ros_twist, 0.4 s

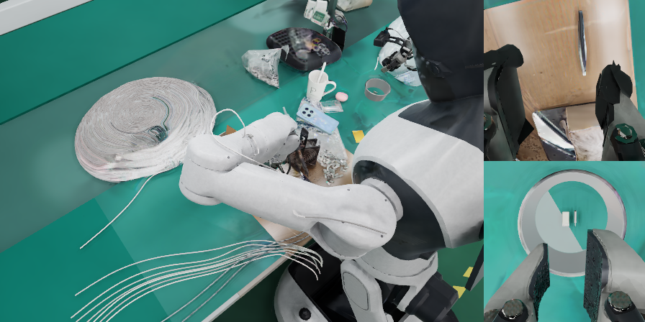R 422 -559 142, 42 11 -90, 26 -97 0, 20. L 319 191 137, 4 24 -97, 98 -21 -1, 40. Camera -81 568 1106, 44 -34 -83, -62 -78 0

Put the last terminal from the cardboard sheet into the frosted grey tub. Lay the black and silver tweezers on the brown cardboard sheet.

finished: true
